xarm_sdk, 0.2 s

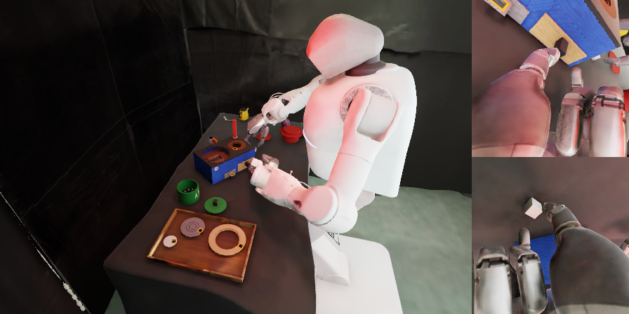R 417 -177 38, 0 0 -100, -100 -5 0, 36, tips -47 -73 199, -45 -119 199, -24 -78 95, -3 -79 90, 15 -86 80. L 372 17 55, 81 -56 -18, -57 -82 0, 27, tips -47 77 195, -46 113 195, -26 77 97, -6 78 92, 12 85 81. Camera 159 968 784, 24 -78 -58, -95 -30 0
right.set_servo_cartesian([417.0, -177.4, 38.1, 179.9, 0.1, -87.0])
right.set_gripper_position(322)
right.move_thumb(-46.7, -72.7, 198.6)
right.move_index(-44.9, -118.7, 198.9)
right.move_middle(-24.3, -77.8, 95.4)
right.move_ring(-2.8, -79.0, 90.2)
right.move_little(14.7, -86.1, 80.1)
left.set_servo_cartesian([371.7, 17.4, 55.4, -179.8, -79.7, -34.7])
left.set_gripper_position(245)
left.move_thumb(-47.0, 76.5, 195.3)
left.move_index(-45.8, 112.7, 195.0)
left.move_middle(-26.4, 77.3, 97.4)
left.move_ring(-5.5, 78.4, 91.8)
left.move_little(12.5, 85.1, 81.2)

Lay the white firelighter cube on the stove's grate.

right.set_servo_cartesian([416.4, -176.6, 28.0, 179.9, 0.1, -86.9])
right.set_gripper_position(315)
right.move_ring(-2.8, -79.1, 90.1)
left.set_servo_cartesian([371.7, 17.1, 55.6, -179.8, -79.7, -34.8])
left.set_gripper_position(268)
left.move_thumb(-46.6, 77.3, 195.0)
left.move_index(-45.8, 112.6, 195.0)
left.move_ring(-5.6, 78.5, 91.7)
